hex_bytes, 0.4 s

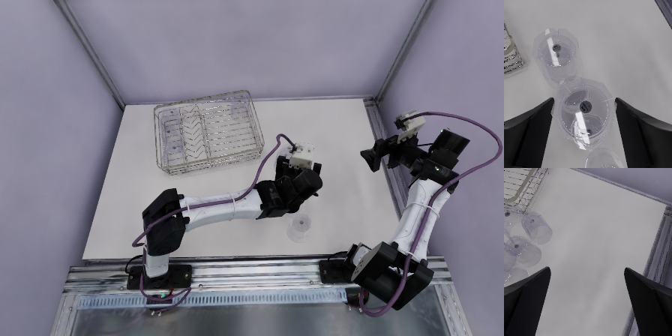R 347 668 463, -43 34 84, 89 -1 46, 90. L 127 750 426, 28 39 88, 96 -4 -28, 71. Camera 947, -2 86 51, 100 2 0

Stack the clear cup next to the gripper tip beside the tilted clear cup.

8008008008008008000008068037FC7FC8017F8A83
